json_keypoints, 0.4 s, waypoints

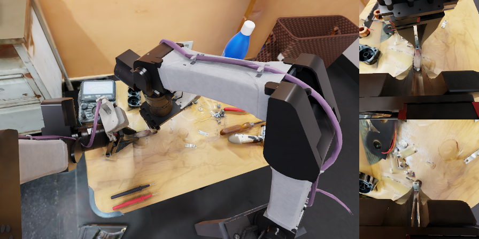R 330 -21 29, 7 -22 -97, -94 -34 1, 9. L 322 39 18, 11 -96 -27, -99 -12 0, 19. Camera 92 72 554, 40 -28 -87, -30 -94 16
{"right": {"points": [321.7, 5.5, 146.1, 344.0, -15.7, 29.1, 316.5, -25.7, 29.4]}, "left": {"points": [308.8, 154.2, 50.0, 303.2, 37.2, 17.9, 341.6, 41.7, 17.9]}}

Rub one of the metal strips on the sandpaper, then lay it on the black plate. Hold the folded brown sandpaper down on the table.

{"right": {"points": [322.0, 37.3, 149.5, 338.2, 19.6, 31.4, 319.5, 12.7, 31.6]}, "left": {"points": [308.4, 152.8, 48.6, 308.6, 36.7, 15.1, 335.8, 40.1, 14.9]}}
